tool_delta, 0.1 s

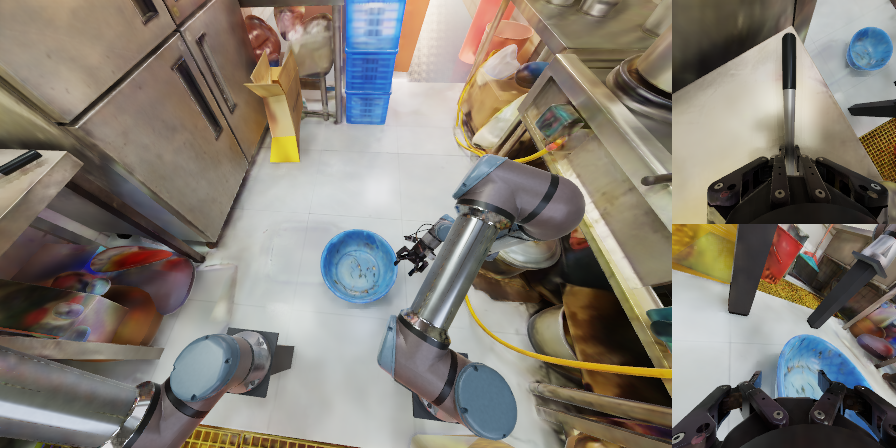R 273 1011 323, -61 63 -49, -79 -47 38, 88. L -933 381 306, 0 100 0, 81 0 -58, 18. Camera 1208, -3 87 50, 100 4 0

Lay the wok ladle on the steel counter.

R500500500500500500500 L501501502500500500482
